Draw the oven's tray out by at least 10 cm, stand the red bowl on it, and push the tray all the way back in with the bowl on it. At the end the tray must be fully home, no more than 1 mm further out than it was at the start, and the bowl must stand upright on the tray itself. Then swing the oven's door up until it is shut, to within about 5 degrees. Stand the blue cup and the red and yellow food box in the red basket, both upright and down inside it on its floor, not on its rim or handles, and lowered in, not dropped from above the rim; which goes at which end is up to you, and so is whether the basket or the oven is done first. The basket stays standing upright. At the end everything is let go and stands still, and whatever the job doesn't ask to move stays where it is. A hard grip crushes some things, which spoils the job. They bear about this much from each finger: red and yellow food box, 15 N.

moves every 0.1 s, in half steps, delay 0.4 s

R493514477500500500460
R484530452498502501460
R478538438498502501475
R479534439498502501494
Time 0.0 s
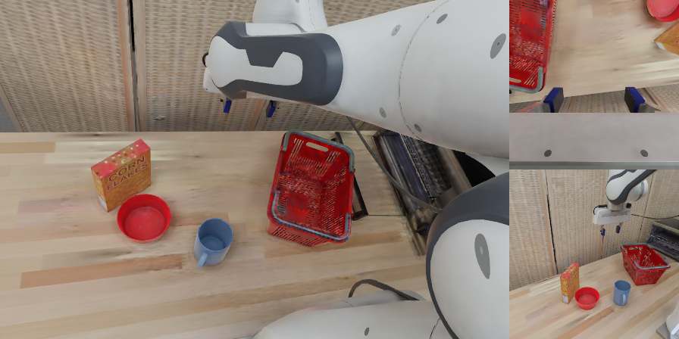C553 R531629380500600508600500506080e562528270

R484528452
R484530451
R481534445500502500500
R482532447
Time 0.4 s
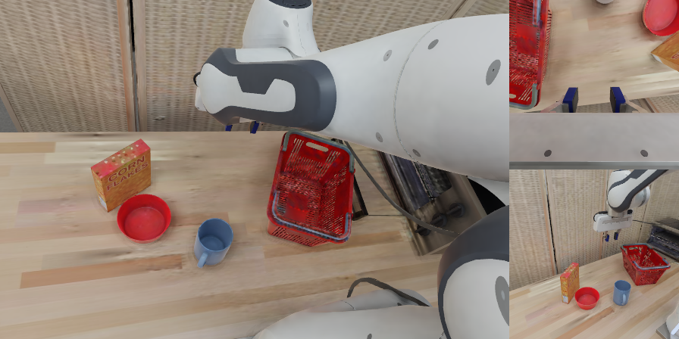C553 R528636371500600506600500506041e563529266

R481530449498502501500
R482530447
R483530449498502501500
R483530449
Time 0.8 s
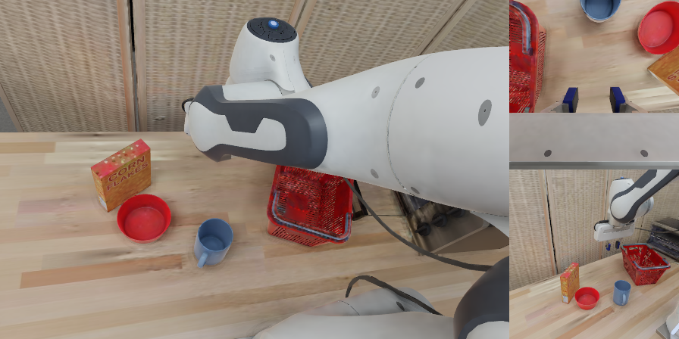C553 R525643360500600505600500505041e563529262

R482532447498504501500
R483530449
R483530449
R483532449498502501500
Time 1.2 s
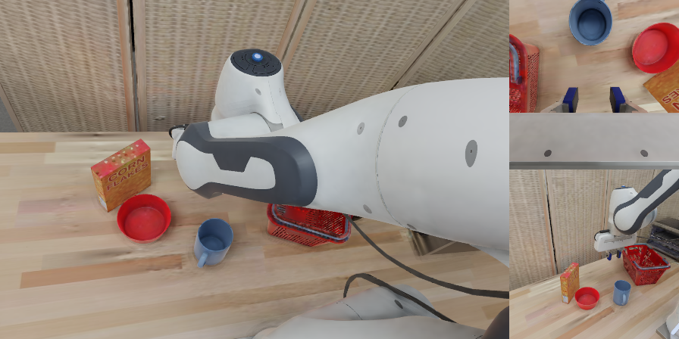C553 R521649349500600503600500503041e564529259

R483532449
R485530463
R489528474498502501500
R491528478
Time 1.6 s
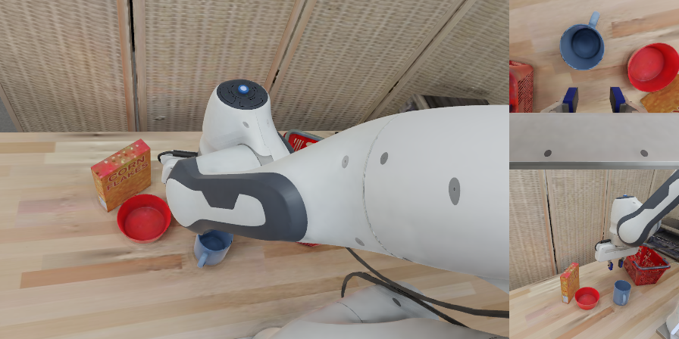C553 R518656339500600501600500502041e564529257

R491520484
R495514487
R496514491
R496514495
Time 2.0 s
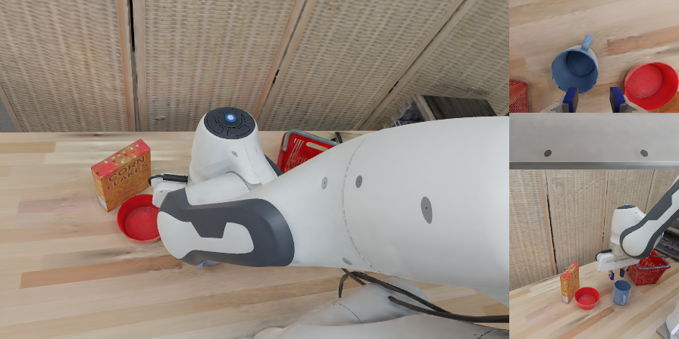C553 R516662331500600500600500501041e563529258

R497516497
R497514497
R498514496
R497510497
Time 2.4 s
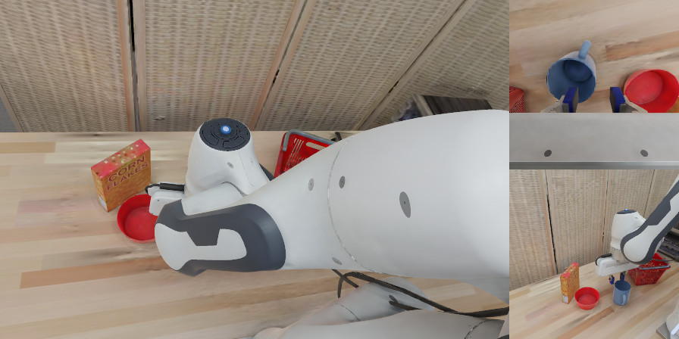C553 R515665329500600500600500501041e561529261

R497506499
hold
hold
hold
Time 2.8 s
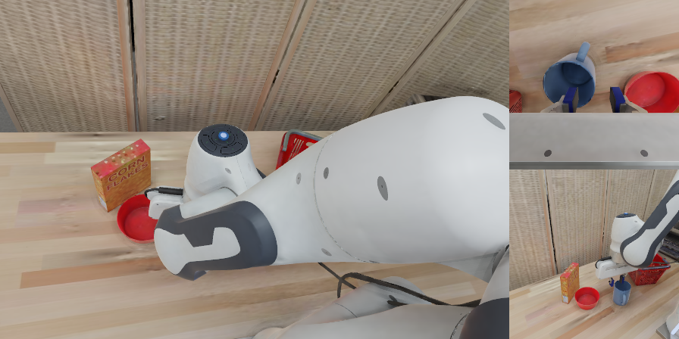C553 R515668328500600500600500501041e560529264

R498516501
R500530500
R500536500
R501526502
R499514503
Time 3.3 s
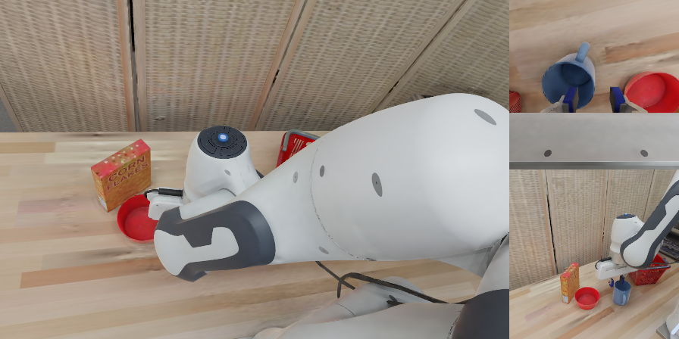C553 R514669328500600500600500501041e559529266

R501512502
R502514504
R501516502
R499516503
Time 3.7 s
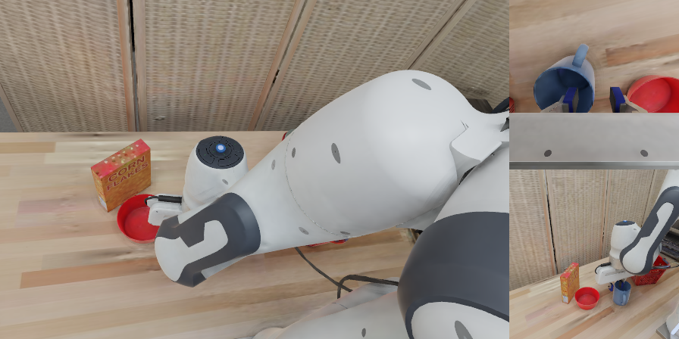C553 R514675328500600500600500501041e554529273

R501514502
R501508502
hold
hold
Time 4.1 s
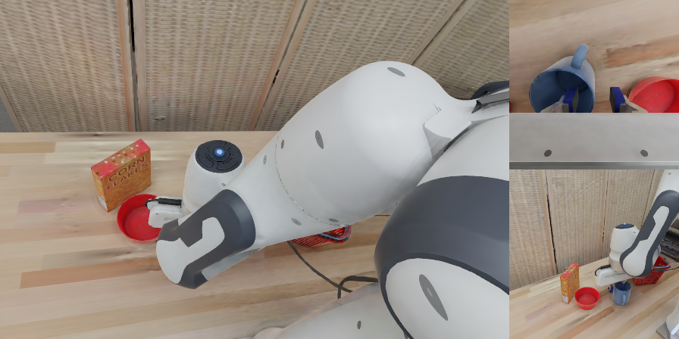C553 R514678328500600500600500501041e552530277

hold
hold
R501500502500500500491
R500500500500500500491
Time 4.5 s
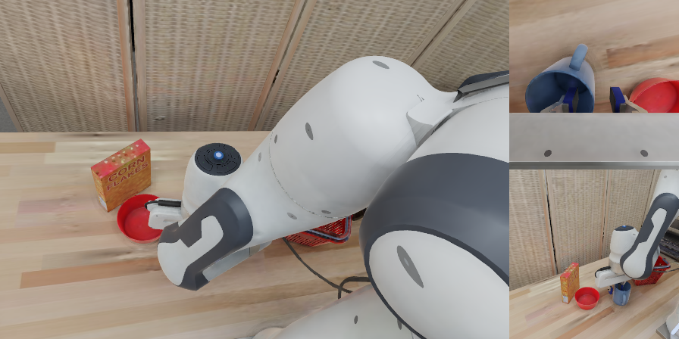C553 R514679328500600500600500501041e551530280

R500500500500500500482
R500500500500500500482
R500500500500500500484
R500500500500500500488
R500500500500500500490
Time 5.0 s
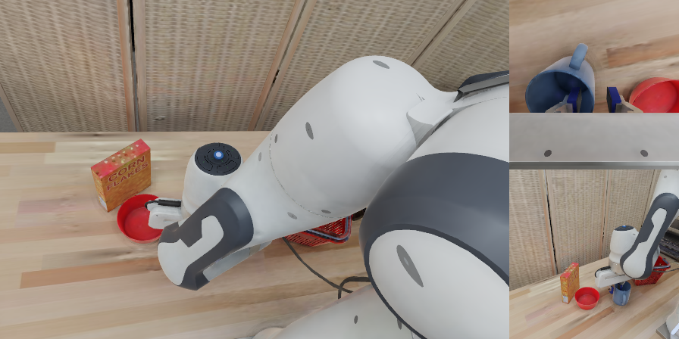C553 R514679328500600500600500501029e551530280

R500500500500500500495
hold
hold
hold
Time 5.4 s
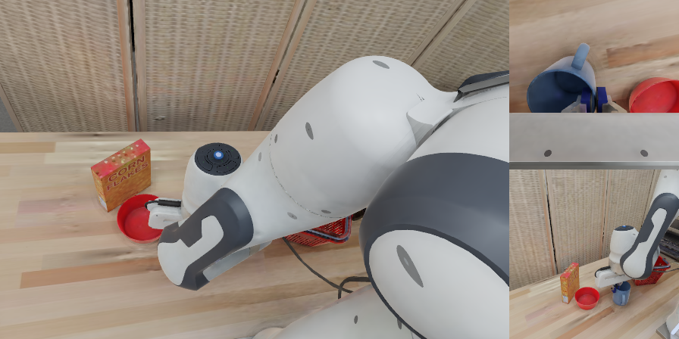C553 R514679328500600500600500501005e551530280

R500470500
R500438500500496500496
R499406498500482500496
R501400493500470500496
R503402497498466501496
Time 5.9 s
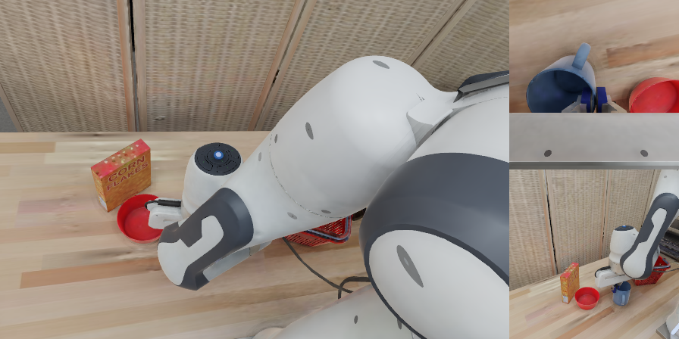C553 R514679328500600500600500500005e553530277

R502402499498466501496
R514404507498466501496
R528408514498466501496
R544434523498470501496
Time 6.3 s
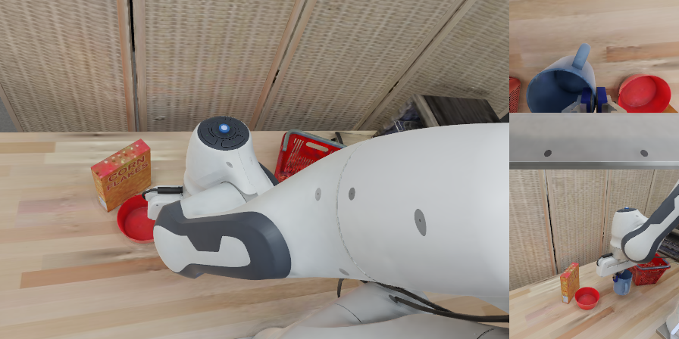C553 R514661328500600501599499516005e565530256

R551458528498474501496
R549478529498478501496
R552484530500478500496
R554488531500476500496
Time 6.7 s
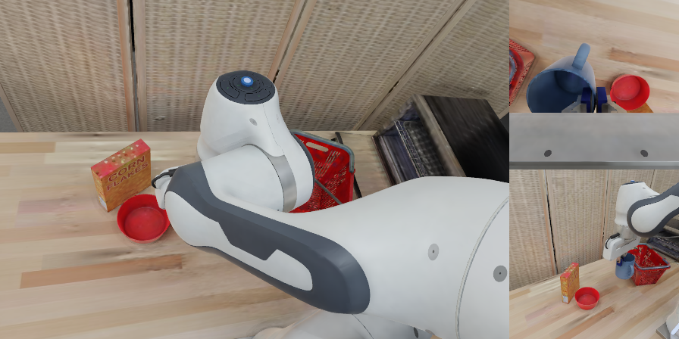C553 R518641330500600500591500541005e577535240

R556496531499478503496
R555496533499478503496
R556496535500476500496
R555498533500478500496
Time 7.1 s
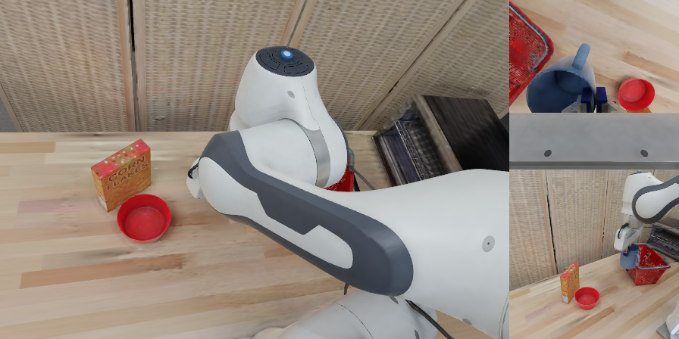C553 R529636337501600500583499556005e579536238

R555500533498476501496
R557498537498474501496
R554498536500478500496
R556498535501478502496
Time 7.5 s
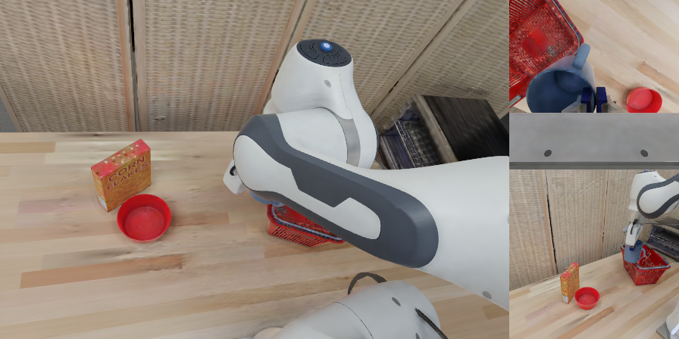C553 R542636343500600500572500569005e579536239

R557500532501476502496
R558498534501478502496
R554498536500478500496
R554498536500476500496
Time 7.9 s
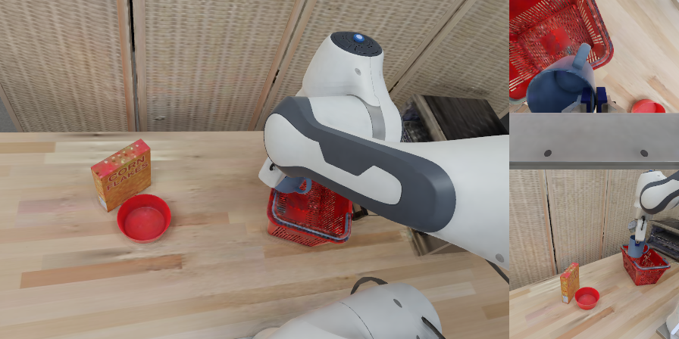C553 R553635350501600500559500581005e579534243

R556500535498476501496
R548500532499480503496
R534500525501484502496
R526500520500488500496
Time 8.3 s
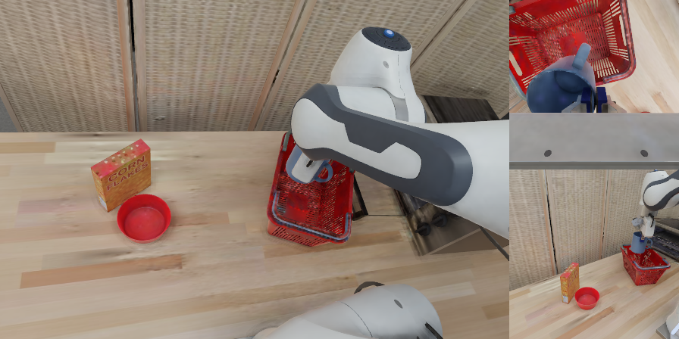C553 R565635357501600500545500590005e580533248

R521502515500490500496
R519502514500492500496
R508500510
R505502507501496502496
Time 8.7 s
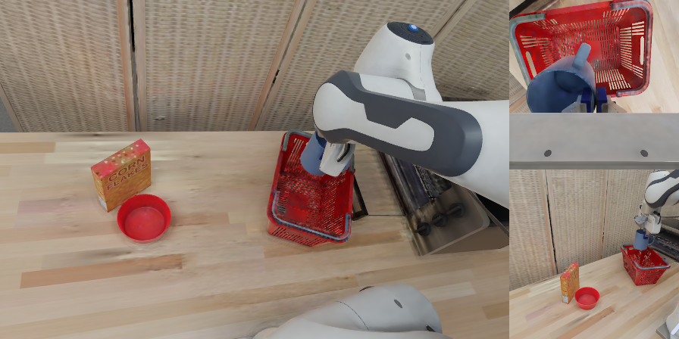C553 R575635363500600500532500595005e580532253

R508504508501494502496
R513506510501494502496
R511508511500494500496
R506508510500494500496
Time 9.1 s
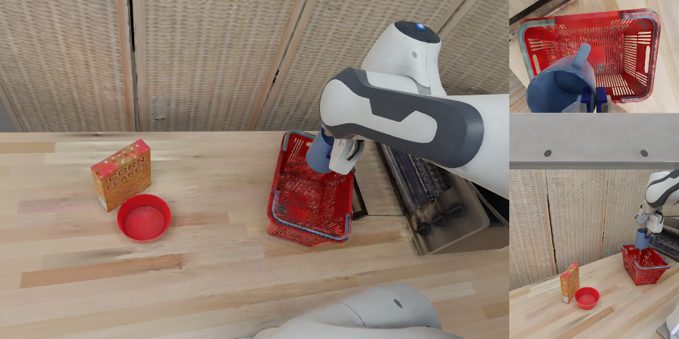C553 R578635364501600500528500596005e580531255

R506504508
R502500506
hold
hold
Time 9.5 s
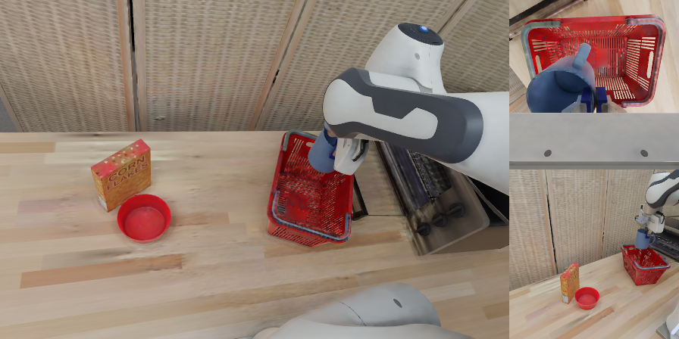C553 R581636366501600500524500597005e580531257

hold
hold
hold
hold
R500528500500498500496
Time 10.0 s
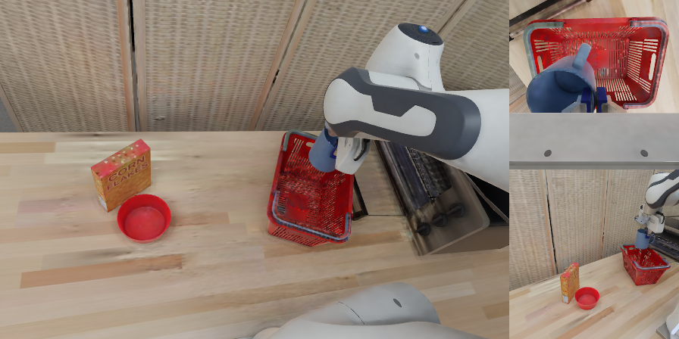C553 R581636366501600500523500597005e579531258

R500554500
R499576503
R497574503
R499554503
R500556500
